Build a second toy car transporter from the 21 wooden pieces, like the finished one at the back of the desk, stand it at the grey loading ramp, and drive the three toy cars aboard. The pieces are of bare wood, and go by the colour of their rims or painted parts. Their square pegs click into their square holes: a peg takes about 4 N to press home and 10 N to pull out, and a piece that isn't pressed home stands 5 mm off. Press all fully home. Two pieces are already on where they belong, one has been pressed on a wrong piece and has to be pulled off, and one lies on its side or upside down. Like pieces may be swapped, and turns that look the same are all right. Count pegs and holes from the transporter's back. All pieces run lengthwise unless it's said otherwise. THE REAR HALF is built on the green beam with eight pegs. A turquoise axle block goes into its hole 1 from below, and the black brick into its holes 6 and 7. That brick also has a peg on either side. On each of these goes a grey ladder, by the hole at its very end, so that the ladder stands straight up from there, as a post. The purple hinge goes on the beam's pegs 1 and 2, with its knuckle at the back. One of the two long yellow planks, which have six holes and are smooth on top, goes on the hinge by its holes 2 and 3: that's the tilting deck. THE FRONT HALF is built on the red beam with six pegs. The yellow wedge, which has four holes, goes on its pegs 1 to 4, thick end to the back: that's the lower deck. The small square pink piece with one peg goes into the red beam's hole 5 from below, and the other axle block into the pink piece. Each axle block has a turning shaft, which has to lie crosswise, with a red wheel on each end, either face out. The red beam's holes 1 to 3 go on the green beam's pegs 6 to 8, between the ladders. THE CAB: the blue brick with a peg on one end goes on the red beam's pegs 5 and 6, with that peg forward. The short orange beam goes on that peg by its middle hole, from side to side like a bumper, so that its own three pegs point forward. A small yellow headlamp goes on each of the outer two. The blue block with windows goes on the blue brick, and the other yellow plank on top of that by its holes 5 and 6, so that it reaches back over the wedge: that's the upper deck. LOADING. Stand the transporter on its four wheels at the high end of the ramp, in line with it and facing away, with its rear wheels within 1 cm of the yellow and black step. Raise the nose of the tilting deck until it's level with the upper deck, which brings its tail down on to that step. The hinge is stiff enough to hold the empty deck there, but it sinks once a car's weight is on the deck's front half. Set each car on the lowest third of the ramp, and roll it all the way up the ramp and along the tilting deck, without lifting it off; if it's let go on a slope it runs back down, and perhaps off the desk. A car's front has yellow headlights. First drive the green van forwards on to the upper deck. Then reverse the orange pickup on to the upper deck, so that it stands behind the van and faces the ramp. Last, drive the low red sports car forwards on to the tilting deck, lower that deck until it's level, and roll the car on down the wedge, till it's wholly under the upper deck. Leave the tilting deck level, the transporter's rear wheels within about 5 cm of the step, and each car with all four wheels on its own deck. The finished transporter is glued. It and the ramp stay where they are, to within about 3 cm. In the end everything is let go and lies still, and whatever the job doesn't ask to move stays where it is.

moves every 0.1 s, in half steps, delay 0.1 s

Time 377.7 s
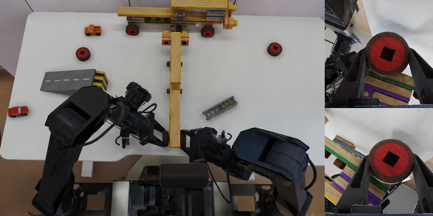C571 R513731300445571543499551414051 L501731299573561470501542591051

R510506500 L494504500
R508506500 L494504500
R508506498 L494504500
R510506500 L494504498
R510506500 L494504500
R510506500 L494504500
R510506500 L494504500
R510506500 L496506500
R510506500 L496504500
R510506500 L494504498
R502504500500500498490 L500504500
R496502500 L506502500
R494500500 L506502500
R496506500504500500490 L506508500504500500490
R496510500506500500490 L506512500506500498490
R496512500 L504514500506500500490
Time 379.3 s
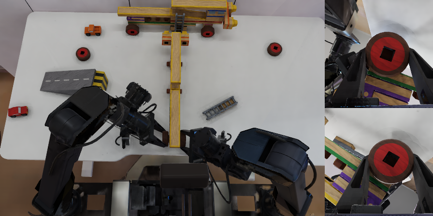C571 R513732300446572543499551414051 L501732299573562471500542591051

R496512500506498500490 L504514500506502500490
R496512500506500500490 L504514500506502498490
R496508498 L504510500
R496504498 L504506498
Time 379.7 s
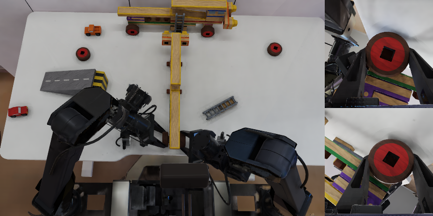C571 R513734300446571545499553416051 L501734299573563473500539592051

R496500500 L504502500
R496500500 L504502500
R496500500 L504502500
R496500500 L504502500
R496498500 L504502500
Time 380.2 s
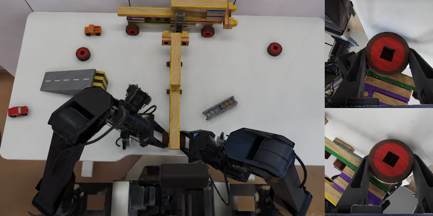C571 R513734300446571546499554416051 L501734299573563473500539592051

R496498500
R496498500
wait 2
R498500500500498502517 L502500500500500500517
R498500500500498502517 L502500500500500500517
R498500500500500500515 L500500500500500500514
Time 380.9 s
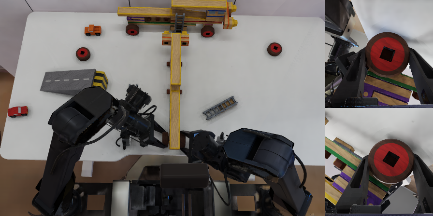C571 R513734300446570546498554416058 L501735299573563473500539592059

L502494500
R502504496 L502494500
R502504498 L502494500
L502494500
